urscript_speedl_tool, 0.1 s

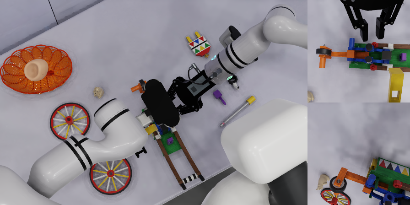R 41 1087 369, -65 70 -30, 62 25 -75, 19. L -44 1077 288, 4 98 18, 49 14 -86, 15. Camera 1205, 0 94 33, 100 0 0

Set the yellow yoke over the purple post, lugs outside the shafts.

speedl(in_tool([-0.054, -0.006, 0.002, 0.06, 0.03, -1.89]), a=5) # right
rq_move(176) # right
speedl(in_tool([0.000, 0.000, 0.000, 0.00, 0.00, 0.00]), a=5) # left
rq_move(255) # left
